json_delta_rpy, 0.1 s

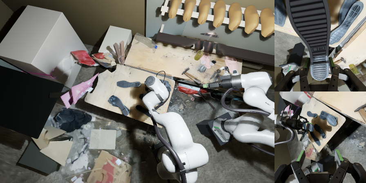R 401 -154 392, 36 60 -71, -1 -76 -65, 83. L 526 99 223, -14 -39 -91, 94 -34 -1, 53. Camera 380 416 1349, 20 -10 -98, -43 -90 0

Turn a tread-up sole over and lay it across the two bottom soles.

{"right": {"position": {"x": 6.0, "y": 11.1, "z": -9.1}, "rotation": {"roll": 2.2, "pitch": 0.7, "yaw": 0.0}, "grip": 0.63}, "left": {"position": {"x": 0.1, "y": 0.5, "z": 0.1}, "grip": 0.15}}
